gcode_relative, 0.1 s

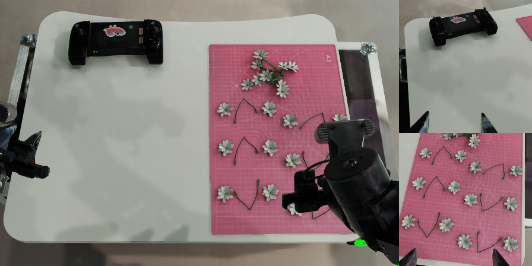R 218 -206 221, 63 6 -78, 9 -100 0, 59. L 298 267 208, 80 -26 -54, -30 -95 0, 42. Camera 0 -4 845, 42 -2 -91, -2 -100 1

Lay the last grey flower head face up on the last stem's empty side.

M2
